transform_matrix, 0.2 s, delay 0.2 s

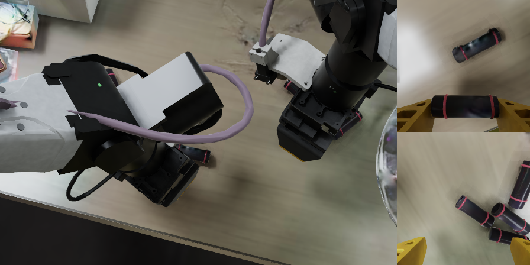R 328 -104 72, -2 7 -100, 93 -37 -5, 73. L 233 75 57, 25 -12 -96, -46 -89 -1, 51. Camera 2 0 703, 40 5 -92, 21 -98 4
right matrix: 0.374 0.927 -0.023 0.328 0.925 -0.372 0.073 -0.104 0.059 -0.048 -0.997 0.072; gripper: 0.073
left matrix: 0.852 -0.458 0.252 0.233 -0.442 -0.889 -0.120 0.075 0.279 -0.009 -0.960 0.057; gripper: 0.051

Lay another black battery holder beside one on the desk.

right matrix: 0.451 0.892 -0.010 0.357 0.892 -0.451 0.003 -0.146 -0.001 -0.010 -1.000 0.087; gripper: 0.074
left matrix: 0.940 -0.190 0.283 0.233 -0.183 -0.982 -0.050 0.045 0.287 -0.005 -0.958 0.055; gripper: 0.040
